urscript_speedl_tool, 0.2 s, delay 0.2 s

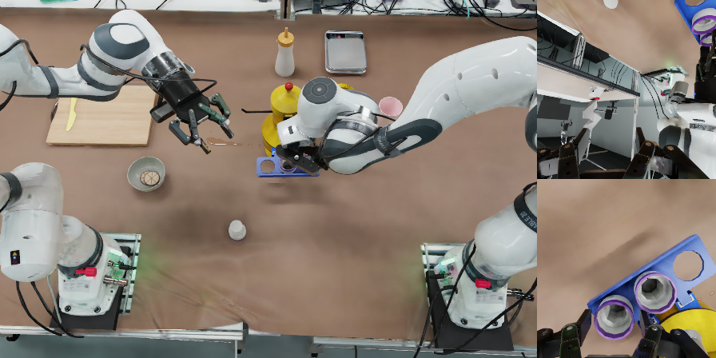R 108 1030 558, 1 100 5, -84 -1 54, 62. L -115 788 478, 61 37 -70, 72 11 68, 60. Camera 1158, -1 90 44, 100 1 0

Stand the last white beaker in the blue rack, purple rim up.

speedl(in_tool([0.002, -0.001, -0.069, 0.00, 0.00, 0.00]), a=5) # right
rq_move(68) # right
speedl(in_tool([0.070, -0.001, 0.075, -0.11, 0.44, -0.05]), a=5) # left
rq_move(76) # left
